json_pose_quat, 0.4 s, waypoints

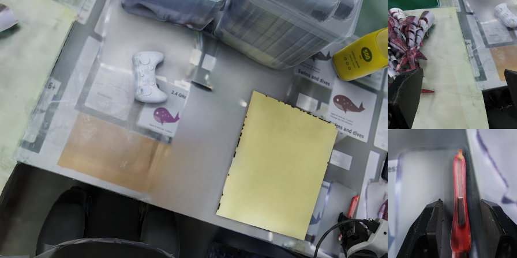R 128 -525 11, 66 -21 -72, -31 -95 -1, 37. L 158 280 203, 74 -32 -59, -36 -93 5, 80. Camera 142 30 704, 18 -22 -96, 14 -96 24
{"right": {"position": [0.128, -0.525, 0.011], "rotation": [0.055, 0.915, -0.147, 0.372], "gripper": 0.037}, "left": {"position": [0.158, 0.280, 0.203], "rotation": [0.105, 0.879, -0.150, 0.440], "gripper": 0.080}}

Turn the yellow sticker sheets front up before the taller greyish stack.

{"right": {"position": [0.133, -0.516, 0.054], "rotation": [0.052, 0.907, -0.137, 0.396]}}
